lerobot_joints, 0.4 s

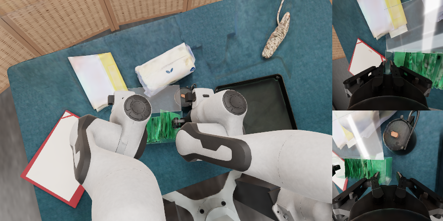R joints 42 12 -3 -144 59 165 -45, 389 52 75, 6 33 -94, -25 -91 -33, 53. L joints -29 8 30 -147 37 154 -64, 458 285 93, 8 33 -94, -25 -91 -34, 14. Camera 284 155 1022, 19 -6 -98, -32 -95 0
{"right_j1.pos": 42.5, "right_j2.pos": 12.4, "right_j3.pos": -2.7, "right_j4.pos": -144.2, "right_j5.pos": 58.5, "right_j6.pos": 164.9, "right_j7.pos": -45.5, "right_grip.pos": 62, "left_j1.pos": -29.3, "left_j2.pos": 7.6, "left_j3.pos": 29.6, "left_j4.pos": -147.0, "left_j5.pos": 37.4, "left_j6.pos": 154.0, "left_j7.pos": -63.5, "left_grip.pos": 17}

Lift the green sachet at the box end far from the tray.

{"right_j1.pos": 41.7, "right_j2.pos": 15.6, "right_j3.pos": -1.2, "right_j4.pos": -141.7, "right_j5.pos": 62.5, "right_j6.pos": 167.1, "right_j7.pos": -49.6, "right_grip.pos": 62, "left_j1.pos": -29.3, "left_j2.pos": 7.6, "left_j3.pos": 29.6, "left_j4.pos": -146.8, "left_j5.pos": 37.4, "left_j6.pos": 154.0, "left_j7.pos": -63.5, "left_grip.pos": 17}
